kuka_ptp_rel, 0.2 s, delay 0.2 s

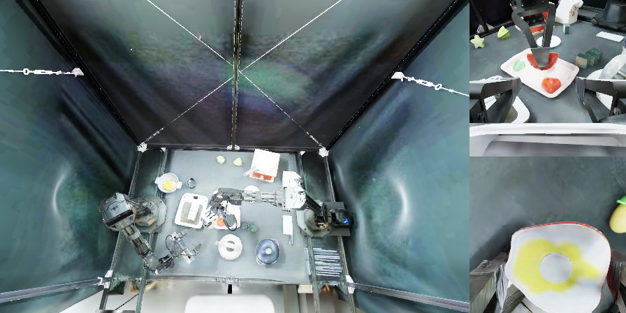R joints -6 35 -29 32 72 -151, -58 110 134, -48 24 -84, -63 58 52, 49. L joints -58 4 37 68 85 -132, -118 160 155, 64 -69 -33, -74 -67 -4, 63. Camera -218 7 1238, 44 -1 -90, 2 -100 2

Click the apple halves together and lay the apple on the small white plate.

R: PTP_REL {A1 0.38, A2 0.31, A3 -0.07, A4 0.95, A5 -0.63, A6 0.11}
R: GRIP(43.5)
L: PTP_REL {A1 -0.05, A2 -0.08, A3 -0.35, A4 -0.33, A5 0.22, A6 0.15}
L: GRIP(63.7)
